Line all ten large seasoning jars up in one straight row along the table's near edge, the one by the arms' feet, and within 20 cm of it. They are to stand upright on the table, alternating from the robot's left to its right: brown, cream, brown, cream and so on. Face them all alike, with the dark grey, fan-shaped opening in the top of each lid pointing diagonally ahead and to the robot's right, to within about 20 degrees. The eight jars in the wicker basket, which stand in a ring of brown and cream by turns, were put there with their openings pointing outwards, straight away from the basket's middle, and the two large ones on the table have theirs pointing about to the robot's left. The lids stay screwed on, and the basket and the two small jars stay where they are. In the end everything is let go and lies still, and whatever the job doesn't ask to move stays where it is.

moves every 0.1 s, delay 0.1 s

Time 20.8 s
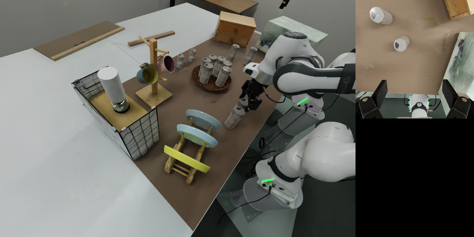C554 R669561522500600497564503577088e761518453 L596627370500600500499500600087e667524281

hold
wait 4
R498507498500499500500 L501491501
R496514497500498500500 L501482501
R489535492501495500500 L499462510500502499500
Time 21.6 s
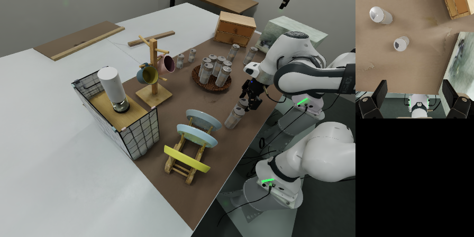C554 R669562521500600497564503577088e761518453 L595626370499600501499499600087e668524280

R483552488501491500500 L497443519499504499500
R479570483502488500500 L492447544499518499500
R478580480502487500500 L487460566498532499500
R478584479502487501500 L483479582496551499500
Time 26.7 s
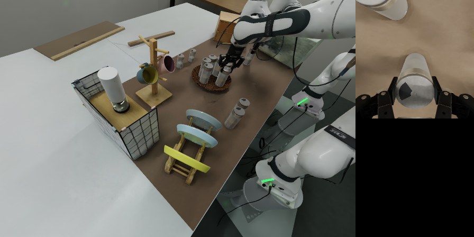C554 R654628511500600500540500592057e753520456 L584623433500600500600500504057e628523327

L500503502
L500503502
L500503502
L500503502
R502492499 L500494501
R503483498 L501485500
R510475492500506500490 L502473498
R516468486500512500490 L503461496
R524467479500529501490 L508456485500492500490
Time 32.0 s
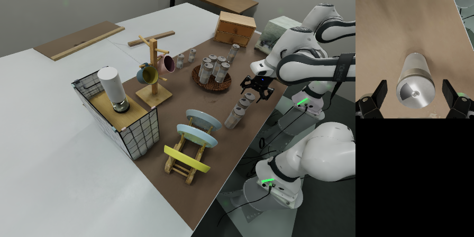C554 R694627478500600500530501405088e790527413 L608627383500600500424499565087e666522285

hold
hold
hold
R500492500 L501492499
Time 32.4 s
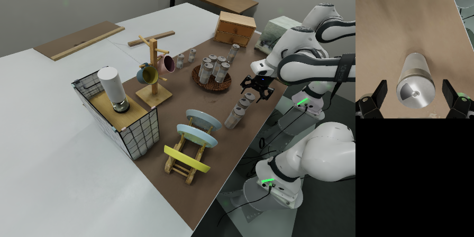C554 R694627478499600500531501405088e791527412 L608627383499600500424499565087e667523285

R500483500 L501484499
R495464503500499499500 L497464504500501499500
R492449504500497499500 L492447510500502500500
R475452514500484498500 L476449526500515500500
R460463523500472497500 L461460539499526500500
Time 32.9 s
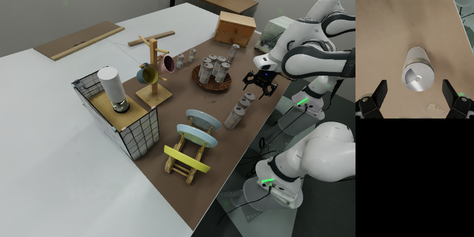C554 R690616479497600501535502407088e789526414 L607616386499600502427498569087e666522285

R447481529500455496500 L449478549498543499500
R439496532499442494500 L442493557496555498500
R432504535498434495500 L439502563495562498500
R427506536498431495500 L438506567495566498500
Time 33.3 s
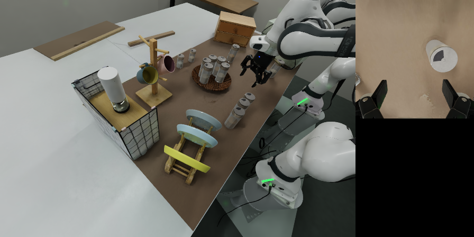C554 R675610486497600502578504438088e780521426 L593608398498600503470496595087e656519294

R426506536499429496500 L439506570496568499500
R425505535500428497500 L439506571496569500500
R425503535500428497500 L439505570496569500500
R425502534500428497500 L440505568496568500500
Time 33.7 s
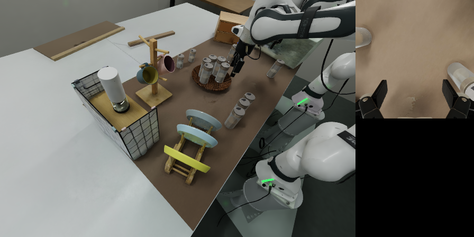C554 R655611496498600500600502507088e763518444 L577608416499600503540497592087e638518311

R425502534500428497500 L440508566496566500500
R427502534500428497500 L441512564496564500500
R429504533500430497500 L452518551496551501500
R429506533500432497500 L462522539496538501500
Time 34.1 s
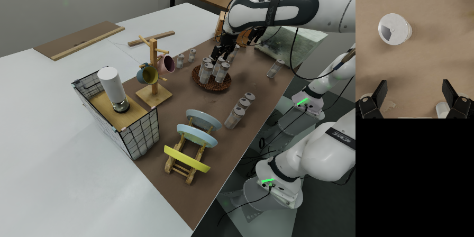C554 R635612506497600500568502573088e746523459 L563608432500600503588498548087e624523326

R443509525500446497500 L475519524496522500500
R455512518500459497500 L485513514496512500500
R472508510500475497500 L491508508496505501500
R484502504501486498500 L493506504496502502500
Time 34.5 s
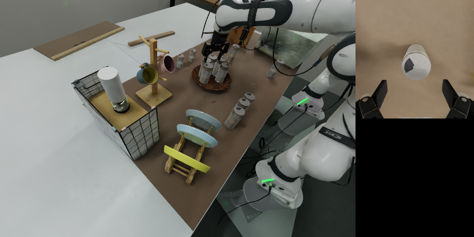C554 R621617513498600499527501596088e734530469 L558612438502600503595498531087e617528333

R492496500501494498500 L495506502496501502500
R497493498501497498500 L495507502496501501500
R499493497501498498500 L496508503
R500494498 L497507503
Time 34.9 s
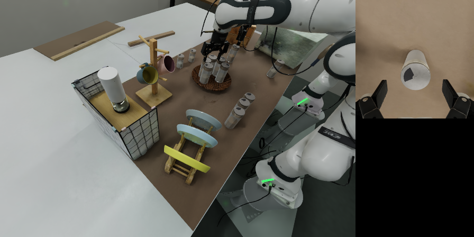C554 R620617513499600499522501597088e731532471 L557612438501600500596499529087e616529334

R499496498 L497504502
L498501501
hold
R500501501 L500498498
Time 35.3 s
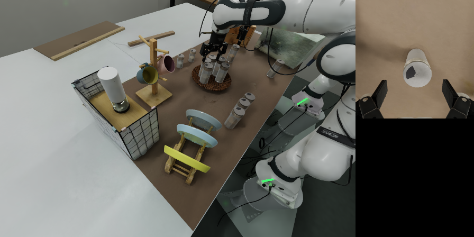C554 R619615513500600500521500598088e731533471 L556614439501600499596499529087e615530335

L501498498
L501499498
L501499498
L501499498
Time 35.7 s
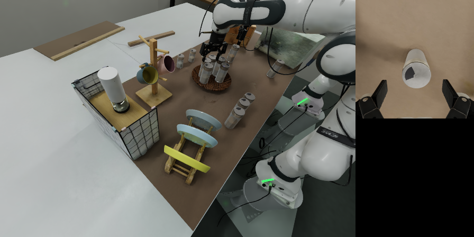C554 R619616513500600500521500598088e731533471 L556613439501600499596500529087e615530336

L501499498
L501499498
L501499498
L501499498
L502499498
L502500498
L502501498
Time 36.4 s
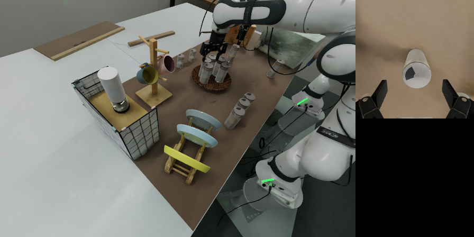C554 R619616513500600500521500598088e731533471 L556613439500600499595500530087e615530335

L501501498
L501501499
hold
hold
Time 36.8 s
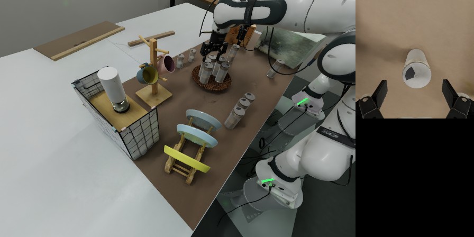C554 R619616513500600500522500598088e731533471 L556613438501600499595500530087e615530335

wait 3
R501506500 L500506501
R501511501 L500512502
R501525502 L499525503
R500537503 L498536505
R498539505 L497536506
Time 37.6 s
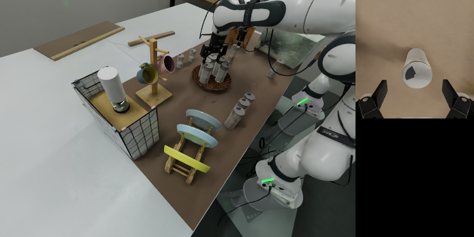C554 R620619513501600499521500598088e730533471 L557617437501600499595500530087e615530335

R497536506 L497533507
R496524506 L496522508
R496514505 L496512508
R496507505 L495506508
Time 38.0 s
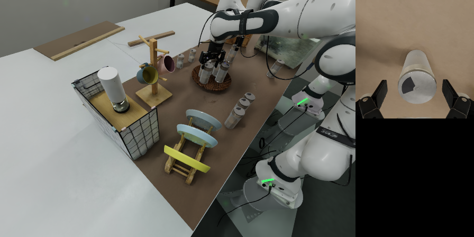C554 R620627513502600499521501598088e729534473 L558625437502600498595499530087e614531336

R496504504 L495503508
R496504504501500502460 L495503508502500502460
R497504504501500502460 L495503508502500502460
R498505504501500501460 L496504506501500501460
